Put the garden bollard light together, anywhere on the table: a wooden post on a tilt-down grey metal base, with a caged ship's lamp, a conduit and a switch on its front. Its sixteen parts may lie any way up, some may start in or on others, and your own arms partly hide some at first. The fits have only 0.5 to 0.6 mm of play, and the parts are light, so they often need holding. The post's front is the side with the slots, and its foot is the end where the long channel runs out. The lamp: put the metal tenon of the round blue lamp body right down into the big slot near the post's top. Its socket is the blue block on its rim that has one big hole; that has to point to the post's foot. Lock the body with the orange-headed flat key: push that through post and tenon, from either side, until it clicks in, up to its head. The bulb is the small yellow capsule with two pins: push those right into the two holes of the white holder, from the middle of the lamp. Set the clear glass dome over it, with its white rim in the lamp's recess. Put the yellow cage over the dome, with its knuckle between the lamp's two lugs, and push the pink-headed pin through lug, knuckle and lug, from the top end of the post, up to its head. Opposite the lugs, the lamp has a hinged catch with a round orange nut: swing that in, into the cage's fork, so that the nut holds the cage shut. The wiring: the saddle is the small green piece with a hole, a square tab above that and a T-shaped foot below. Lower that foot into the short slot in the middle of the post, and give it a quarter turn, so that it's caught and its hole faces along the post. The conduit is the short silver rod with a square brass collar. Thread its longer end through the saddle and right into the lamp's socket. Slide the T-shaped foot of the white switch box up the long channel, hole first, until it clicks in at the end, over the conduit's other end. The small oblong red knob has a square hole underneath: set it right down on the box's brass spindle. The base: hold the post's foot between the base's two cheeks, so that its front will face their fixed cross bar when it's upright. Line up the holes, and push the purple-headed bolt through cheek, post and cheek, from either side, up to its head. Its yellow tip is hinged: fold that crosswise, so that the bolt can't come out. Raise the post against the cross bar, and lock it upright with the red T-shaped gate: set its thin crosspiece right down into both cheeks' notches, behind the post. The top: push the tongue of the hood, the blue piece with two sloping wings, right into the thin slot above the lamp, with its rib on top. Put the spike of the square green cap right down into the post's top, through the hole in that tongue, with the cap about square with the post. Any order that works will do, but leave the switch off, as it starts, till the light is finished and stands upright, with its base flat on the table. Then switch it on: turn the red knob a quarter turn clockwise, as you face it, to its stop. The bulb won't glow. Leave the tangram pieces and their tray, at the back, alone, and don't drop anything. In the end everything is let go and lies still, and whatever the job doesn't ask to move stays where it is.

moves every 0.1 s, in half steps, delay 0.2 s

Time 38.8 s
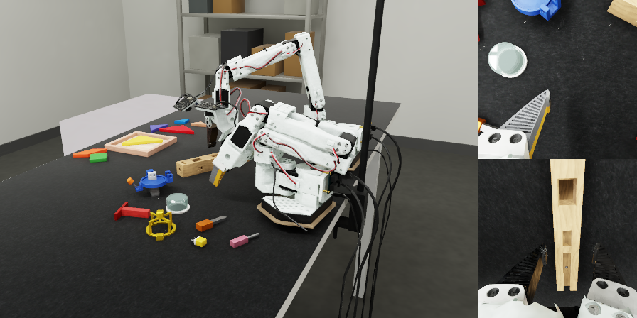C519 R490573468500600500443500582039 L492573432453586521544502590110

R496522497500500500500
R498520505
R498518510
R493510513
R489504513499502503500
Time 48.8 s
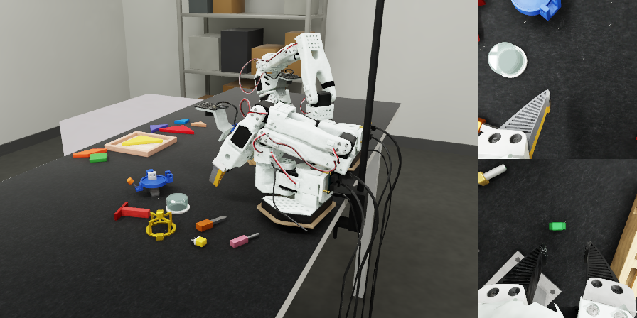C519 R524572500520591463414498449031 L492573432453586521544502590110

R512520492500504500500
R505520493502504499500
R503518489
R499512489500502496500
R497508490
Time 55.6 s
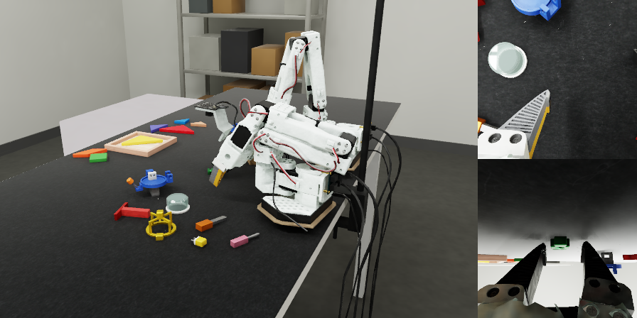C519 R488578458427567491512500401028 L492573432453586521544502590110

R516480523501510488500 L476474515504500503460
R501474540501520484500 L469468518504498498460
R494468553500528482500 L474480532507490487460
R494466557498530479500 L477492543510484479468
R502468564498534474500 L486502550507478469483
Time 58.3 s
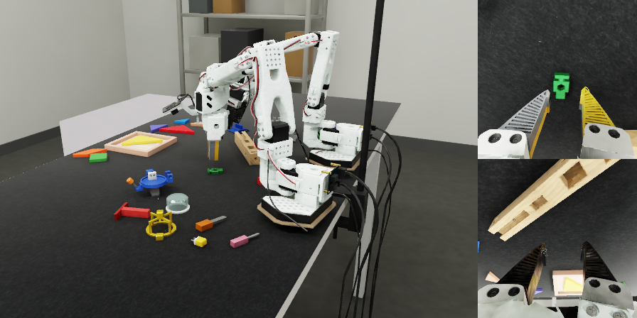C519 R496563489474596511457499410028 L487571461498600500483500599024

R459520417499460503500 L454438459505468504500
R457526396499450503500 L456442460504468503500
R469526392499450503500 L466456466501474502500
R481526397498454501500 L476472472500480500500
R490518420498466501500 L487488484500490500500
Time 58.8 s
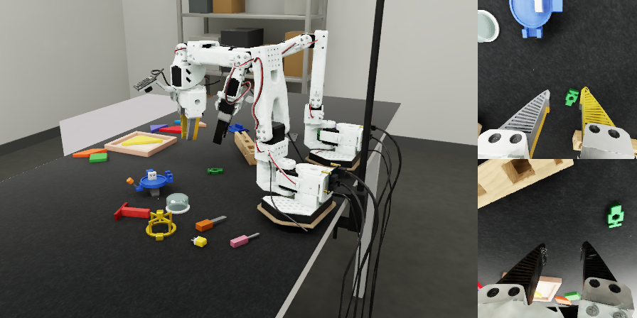C519 R489569470471596502491499400028 L476557451497600501458497591024

R495512442498478501500 L495498494
R495504469499490503500 L498500496
R498502488 L498500496
R499500494 L498500496
R499500494 L498500496
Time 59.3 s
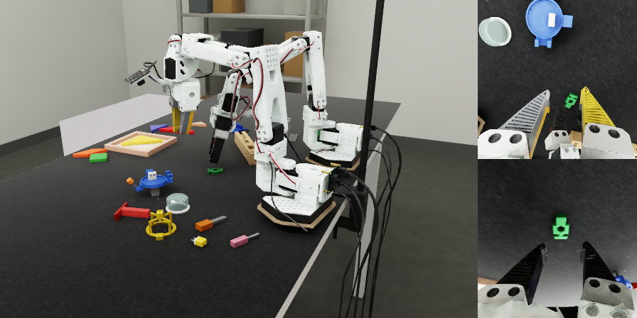C519 R487572459472596497509499400028 L475555449497600501455498589024

R499500494
R499500494
R500500496
hold
hold
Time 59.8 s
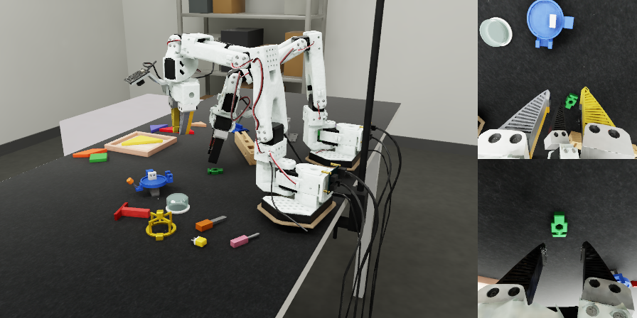C519 R487572458471596496509499400028 L474555449497600501454498589024

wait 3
R513510507
R523520515502498499500
R517526511
R498522505
R496522500
R498520496
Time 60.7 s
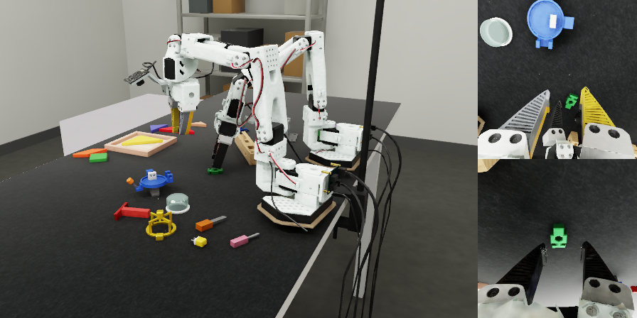C519 R489575458470595496509499400028 L474555449497600501454498589024

R497512495499502498500
R497506495
R499502494
hold
hold
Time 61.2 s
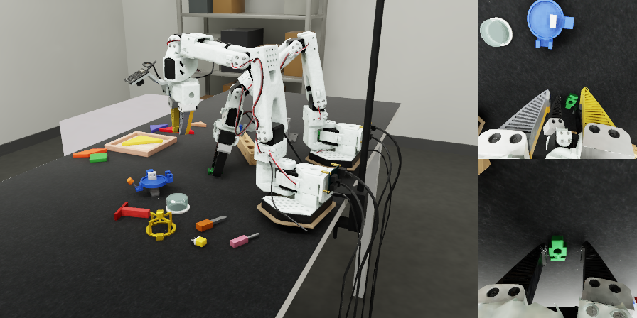C519 R489579458472596496509499400028 L474555449497600501454498589024

hold
R500502500500500500472
R499502503500500500472
R500500500500498500484
R503502501500500500484
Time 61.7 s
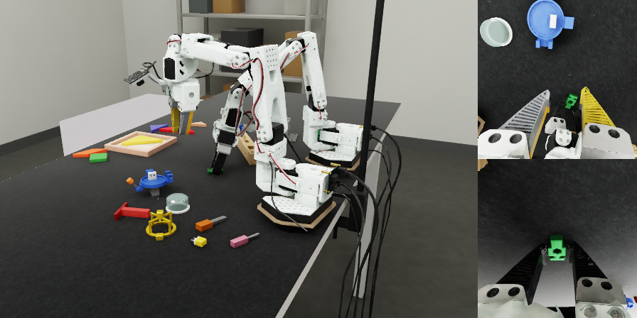C519 R489579458471596496509498400017 L474555449497600501454498589024

R501502502500500500484
hold
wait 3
R500488500496512502490
R500474500491522505490
R490474498480550517490
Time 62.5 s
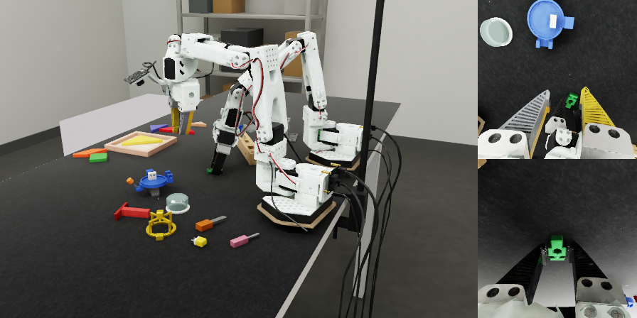C519 R488579458470595496506498400017 L474555449497600501454498589024

R481484499465574525490
R482488500459576526490
R488488502456576523490
R492490502450574521490
R491490505446570521490
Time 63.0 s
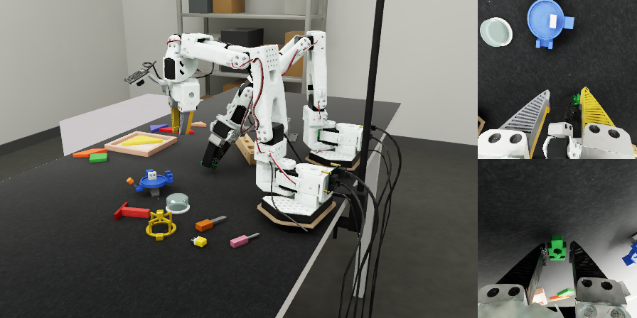C519 R484574458449586494450464421017 L474555449497600501454498589024

R494494505443568521490
R494498505439566518490
R498500505436562515490
R500502504433558514490
R501504506431554515490
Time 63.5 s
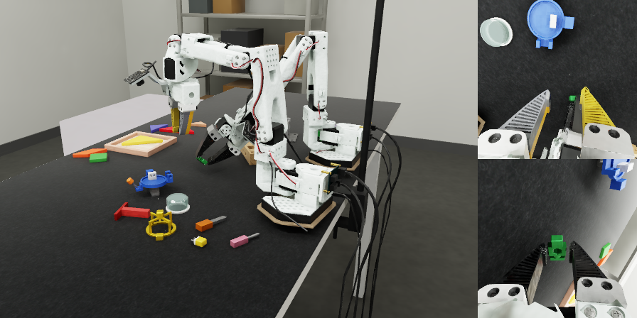C519 R481571459429569491432428488017 L474555449497600501454498589024

R500504504429550515490
R496502505422546516490
R493500504422542518490
R496506502420538515490
R496506502418532516490
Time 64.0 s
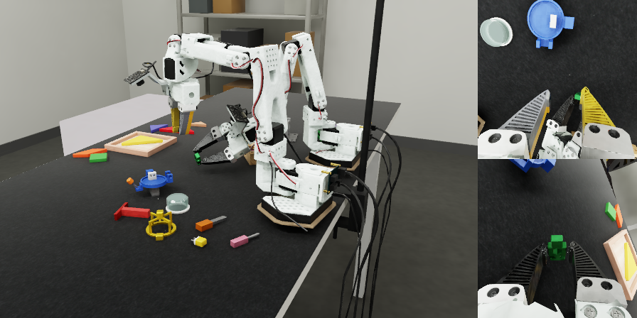C519 R479570461412545489462444573017 L474555449497600501454498589024

R496508500422526516490
R495508498429520515490
R496516497456510507490
R498524496484504504490
R499516498495500503490
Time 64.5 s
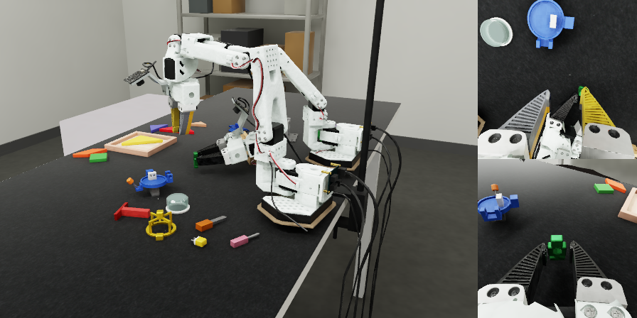C519 R478573461405527487486498599017 L474555449497600501454498589024

R499508498
hold
hold
hold
hold
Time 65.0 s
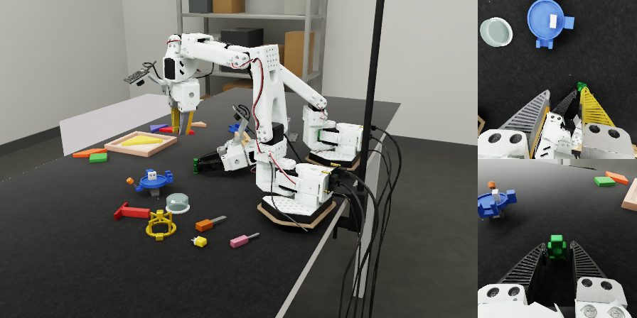C519 R478576461404526487487500599017 L474555449497600501454498589024

R497498499498500501514
R498496501499500503511
R497496499499500503508
R499498498
hold
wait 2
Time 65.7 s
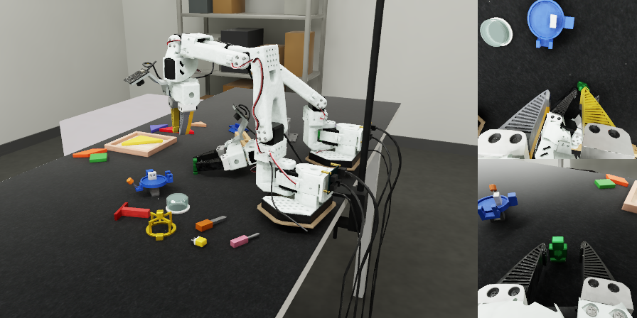C519 R478575461404524487486500599027 L474555449497600501454498589024

hold
R512488501507498496500 L486486482507488510500
R522476504512498494500 L474474466513478520500
R514476506527496482495 L463456447518466534500
R503478510539492475495 L460448433519460540500
R498474510540490477500 L463452442516464539500
R497480508538488478500 L473464453509472531500
R492478506539484480500 L482480478507486521500
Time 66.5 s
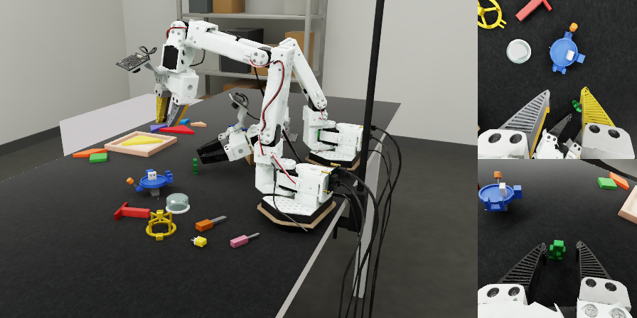C519 R480570461411543488478481596022 L469545434476597507433479571024

R487478509538482478500 L487490496504496512500
R484476508540478477500 L490496503502500508500
R486480507543474473500 L490496503502500508500
R488490508543468466500 L490496503502500508500
R491496509542462460500 L490496503502500508500
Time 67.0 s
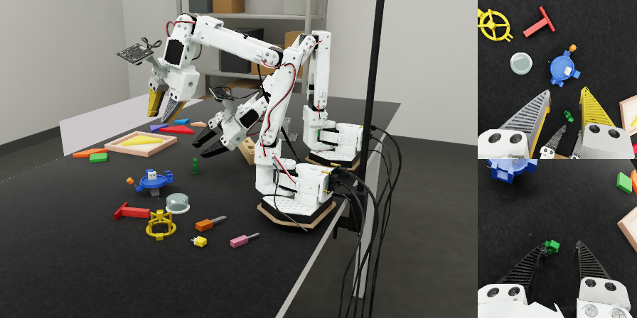C519 R479568461429570491449458575022 L468544430470595507430474566024

R491498509540456456500 L494496501501500506500
R491502509537452454500 L496498502
R491504509531450455500
R493506508524450456500
R495506507518456461500
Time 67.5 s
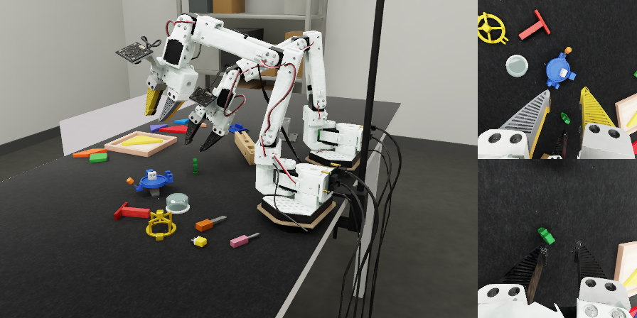C519 R477567461465594497410467527022 L466543431467594507431471566024

R496506509511460465500
R497504508508468471500
R497504508505476479500
R499502507502484486500
R499502507502492490500
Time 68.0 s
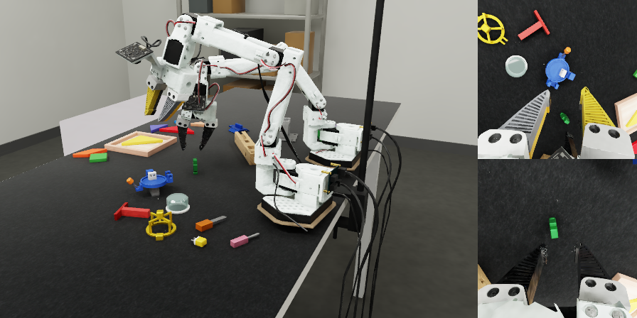C519 R476568462494600500401494491022 L466543431467594507431471566024

R501500506
R502502508
R502500508
R502498508
R501498506
